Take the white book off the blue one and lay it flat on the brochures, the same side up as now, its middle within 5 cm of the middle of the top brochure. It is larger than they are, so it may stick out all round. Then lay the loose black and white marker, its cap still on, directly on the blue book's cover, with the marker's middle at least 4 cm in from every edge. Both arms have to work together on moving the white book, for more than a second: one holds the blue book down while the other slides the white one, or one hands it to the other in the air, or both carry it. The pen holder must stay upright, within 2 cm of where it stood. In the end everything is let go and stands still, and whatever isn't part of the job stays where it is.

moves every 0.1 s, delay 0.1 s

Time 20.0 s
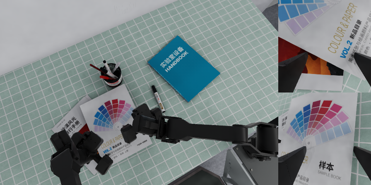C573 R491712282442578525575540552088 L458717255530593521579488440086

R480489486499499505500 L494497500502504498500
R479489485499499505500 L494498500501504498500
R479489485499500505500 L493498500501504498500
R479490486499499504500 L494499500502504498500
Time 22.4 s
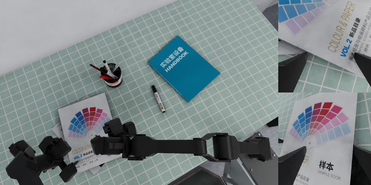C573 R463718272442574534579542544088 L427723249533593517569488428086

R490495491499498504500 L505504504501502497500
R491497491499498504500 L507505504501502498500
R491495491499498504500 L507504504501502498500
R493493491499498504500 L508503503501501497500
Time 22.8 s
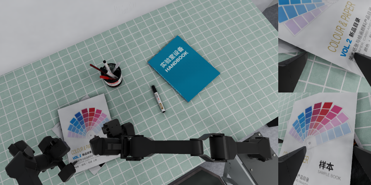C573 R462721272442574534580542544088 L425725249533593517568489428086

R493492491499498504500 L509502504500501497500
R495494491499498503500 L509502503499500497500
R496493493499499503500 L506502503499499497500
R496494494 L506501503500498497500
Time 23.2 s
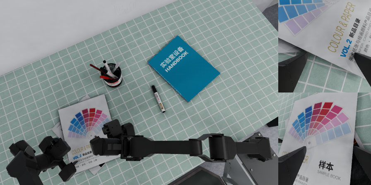C573 R462722272442574534580542544088 L425726249533593516569487429086

R497494494500499502500 L505500502500499498500
R497494495 L505501501
R498495495 L504500502499500499500
R499496497499499501500 L502500502
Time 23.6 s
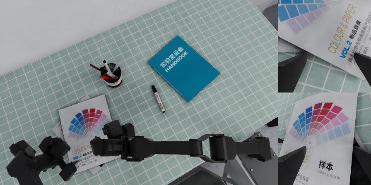C573 R462722272442574534579543544088 L426726249534593516571486431086

R499496497 L502500501
R498496498 L502500501500500500500
R499497498500500501500 L500499501
R501498499 L500499500
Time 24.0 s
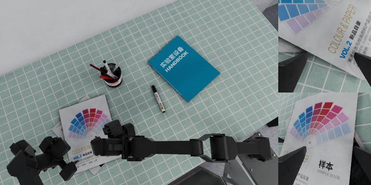C573 R463722272442574534579543544088 L426726249534593516571485431086

R501498500501500500500 L499499500500500500500
R501498501 L498499500
R502498500 L497499500500500501500
R502500501 L496499500
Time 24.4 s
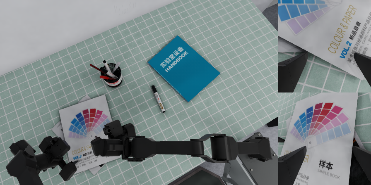C573 R463721271441574534579543544087 L426726250535592516571485431086

L498499500
hold
hold
hold
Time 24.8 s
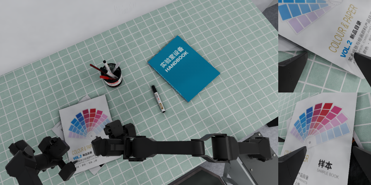C573 R463721271441573534579543544087 L425726249534593516571485431086

hold
R504494501 L496495499
R507490502 L493489498
R506489501 L495486496500501501500
R504492500 L500486496499501502500
R503494500 L502486496499501502500
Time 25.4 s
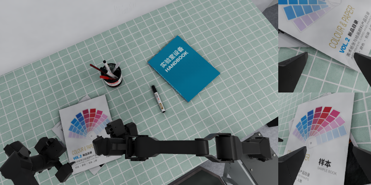C573 R465718272441573534579544544087 L423722248534593515571486431086

R503494500 L502485496499501502500
R504494500 L502486496500502501500
R503493499 L501486496500502501500
R502496499 L501490497
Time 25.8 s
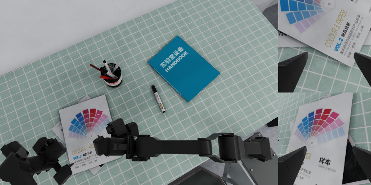C573 R466715272441573534579544544087 L424716247532594514569487429086

R502496500 L501490497499501501500
R502495500 L501491497
R502495500 L501490497500501502500
R502496500 L501491497
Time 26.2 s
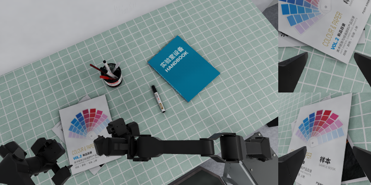C573 R467713272441573534579544544087 L425712246531594513569487428086

R502497500 L501492498
R501498500 L501493498499501500500
R501497500 L501494498
R501497500 L500494498
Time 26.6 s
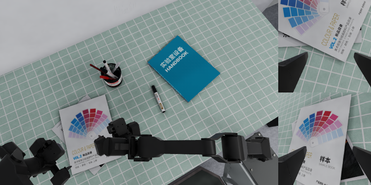C573 R468712272441573534579543544087 L425709246530594512567487427086

R501497500 L500495498500500501500
R502498500 L500495499
R501498500 L501495498
R501499500 L500495498500501501500
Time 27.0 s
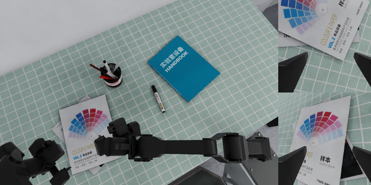C573 R468711272441573534579543544087 L425707245530595512567488427086

R501498500 L501495499
R501498500 L500496499
R501498500 L501496499
R501498500 L500496498
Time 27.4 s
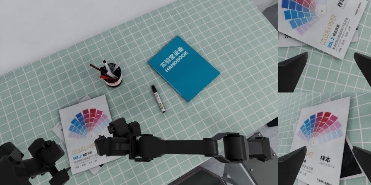C573 R469710272441573534579543544087 L425705245529595512567489426086

R501498500 L500495499
R501498500 L500496498499500501500
R501497500 L500495499
L500497499
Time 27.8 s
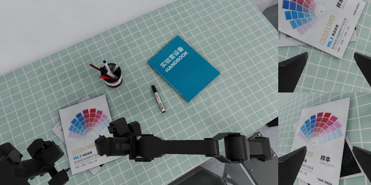C573 R469709272441573534579543544087 L425704245528595511567489426086

hold
hold
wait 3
R502502505500500498500
R511508518500500492500
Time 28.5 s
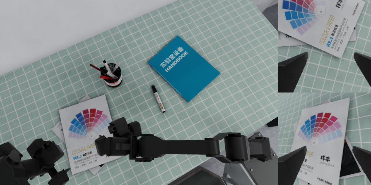C573 R469709272441574534579543544087 L426703244528595511566489426086

R523515535499500486500
R537521550497500481500
R548522555494500477500
R559522556491501475500
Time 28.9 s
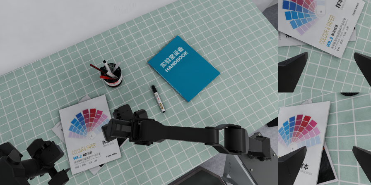C573 R483716290461587530587524542087 L426703244528595511566489426086

R565518551489501476500
R567514544486501478500
R564509534484501482500
R556503525485501486500
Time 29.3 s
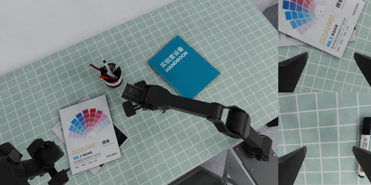C573 R506721306487598516592506538087 L426703244528595511566489426086

R543502516488501490500
R525499508493501494500
R510500502497500497500
hold
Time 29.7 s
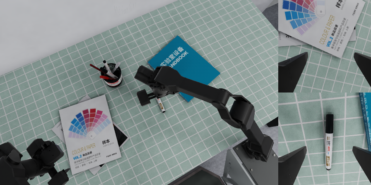C573 R521721312500600502593499537087 L426703244528595511566489426086

hold
hold
hold
R501506498499500500460
R501511496498500501460
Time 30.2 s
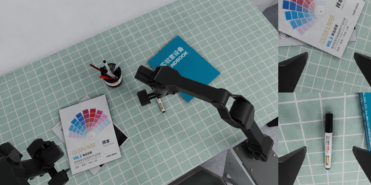C573 R521722312500600501593499537072 L426703244528595511566489426086

R500513495498500501465
R500512497499499500486
R500513499500499500507
R500511500
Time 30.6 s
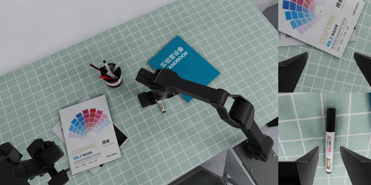C573 R521727311500600499593500537035 L426703244528595511566489426086

R500508500
R500505500
R500504500
R500502500500500500486
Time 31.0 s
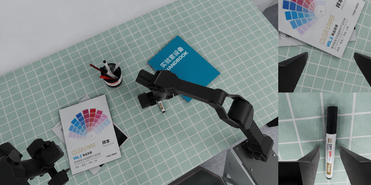C573 R521729311500600499593501537036 L426703244528595511566489426086

R500501500500500500486
hold
R501501500500500499505
R501501500
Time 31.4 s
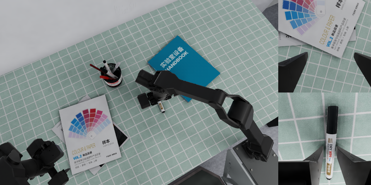C573 R521729310499600499593501538022 L426703244528595511566489426086

hold
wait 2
R500501500500501500487
R500500500500500500487
R501500500500500500495
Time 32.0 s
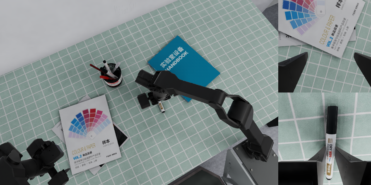C573 R521729310499600499593501538014 L426703244528595511566489426086

hold
hold
hold
R500493500500500500505
R501486500
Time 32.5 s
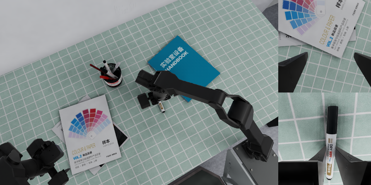C573 R521729310499600499593501538013 L426703244528595511566489426086

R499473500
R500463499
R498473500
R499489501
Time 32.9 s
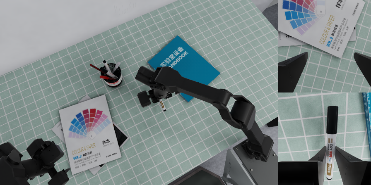C573 R521720310500600499593500538007 L426703244528595511566489426086

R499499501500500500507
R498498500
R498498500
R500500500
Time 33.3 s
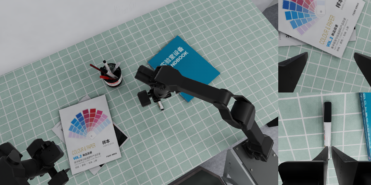C573 R521719310501600499593500538006 L426703244528595511566489426086

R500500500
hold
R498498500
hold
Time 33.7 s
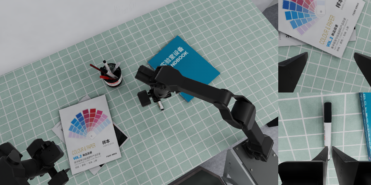C573 R521719310500600499593500538007 L426703244528595511566489426086

hold
R498505503500500500529
R496510505500500500529
R496513506500501500517
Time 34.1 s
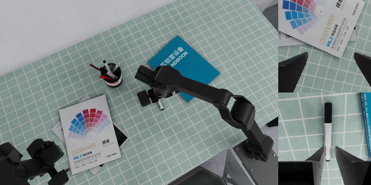C573 R521721311500600499593500537040 L426703244528595511566489426086

R495513506
R495512506
R497512504
R499513501
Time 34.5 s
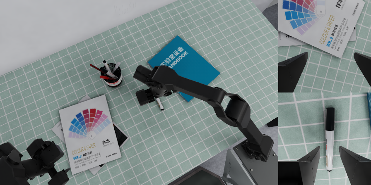C573 R519725313500600499593500537036 L426703244528595511566489426086

R500511500
R500508500
R500504500
R500503500
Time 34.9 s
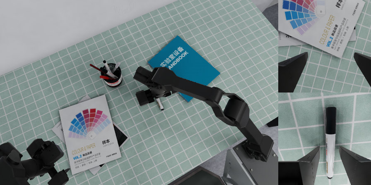C573 R519729313500600499593500537036 L426703244528595511566489426086

R499501500500500500487
R500501500500500500487
R499501500500500500495
R500501500500500500505
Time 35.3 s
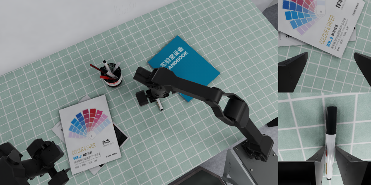C573 R519729313500600499593500537020 L426703244528595511566489426086

hold
hold
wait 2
R500500499500500500487
R500500500500500499487
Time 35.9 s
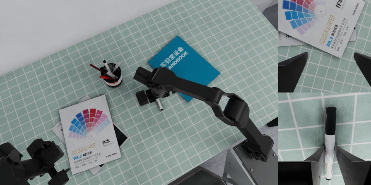C573 R519729313500600499593501537018 L426703244528595511566489426086

R501501500500500499495
R501500501
hold
hold
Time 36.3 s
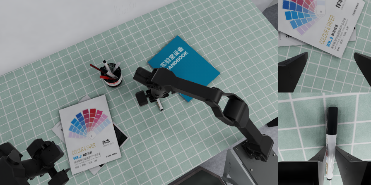C573 R519729313500600499593500537013 L426703244528595511566489426086

R500493500500500500505
R500486500
R500473500
R499463500
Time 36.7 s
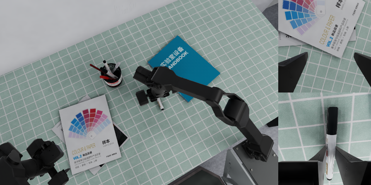C573 R520727313501600499593500537013 L426703244528595511566489426086

R499474500
R500490500
hold
R499498499
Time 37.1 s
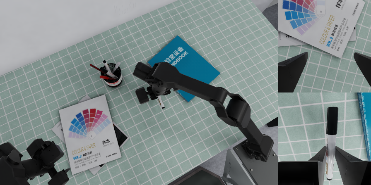C573 R520719313501600499593500537013 L426703244528595511566489426086

R499498499
R498498499
hold
hold
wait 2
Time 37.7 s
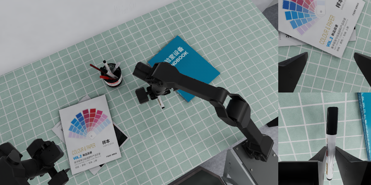C573 R519719313500600499593500537013 L426703244528595511566489426086

R506501510500503500500
R521501534500510500500
R542503561500518500500
R560504577500524500500
R569504575500525500500
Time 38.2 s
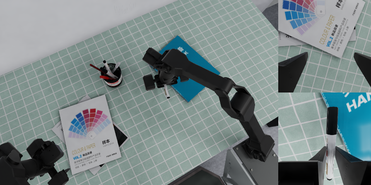C573 R531719329500600499598500521013 L426703244528595511566489426086

R564503560500522500500
R543502536500514501500
R518501514500506500500
R503501502
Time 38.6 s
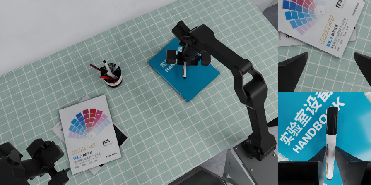C573 R552720350500600499600500495013 L426703244528595511566489426086

hold
hold
hold
hold
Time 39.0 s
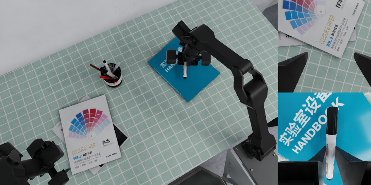C573 R552720350500600499600500495013 L426703244528595511566489426086

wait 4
R500502500
R500504500
R500506500
R500506500
R500505500
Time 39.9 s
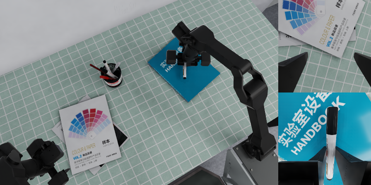C573 R552722350500600499600500495013 L426703244528595511566489426086

R500505500
R501504500
R500505500
R500505500
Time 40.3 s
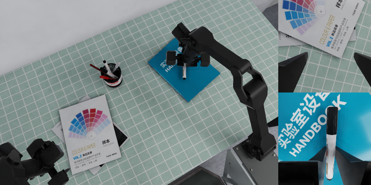C573 R552723350500600499600500495013 L426703244528595511566489426086

R500506500
R500505500
R500504499
R500504500
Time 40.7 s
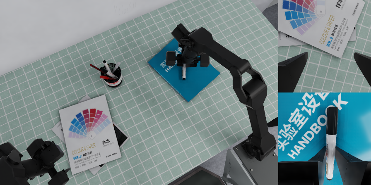C573 R552725350500600499600500495013 L426703244528595511566489426086

R500505500
R500504500
hold
hold
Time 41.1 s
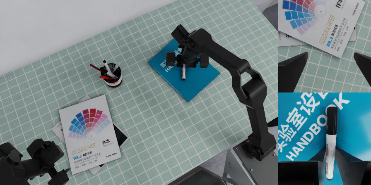C573 R552726350500600499600500495013 L426703244528595511566489426086

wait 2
R500500500500500500514
R500500500500500500514
R500500500500500500510
hold
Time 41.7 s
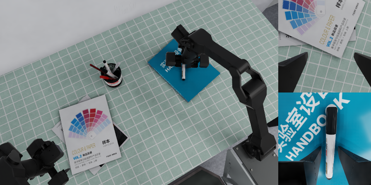C573 R552727350500600499600500495027 L426703244528595511566489426086

hold
hold
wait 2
R500495500500500500510
R500491500500499500510
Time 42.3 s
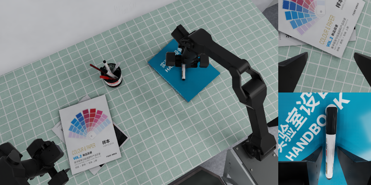C573 R552726350500600499600500495029 L426703244528595511566489426086

R503475496501500500529
R506463492500500500522
R510451485500500500539
R514446480500500500522
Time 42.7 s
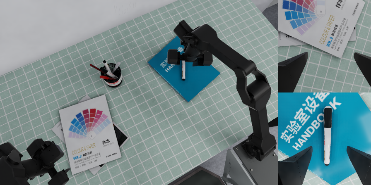C573 R554713347500600499600500495072 L426703244528595511566489426086

R510468486500500500514
R503490496
hold
hold
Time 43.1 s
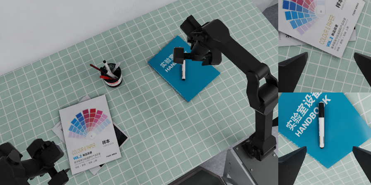C573 R557704344500600500600500495087 L426703244528595511566489426086

hold
hold
hold
hold
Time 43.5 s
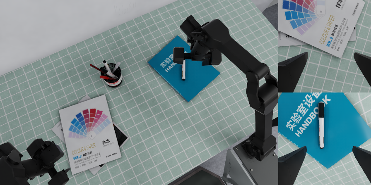C573 R557704344500600500600500495087 L426703244528595511566489426086

hold
hold
hold
hold
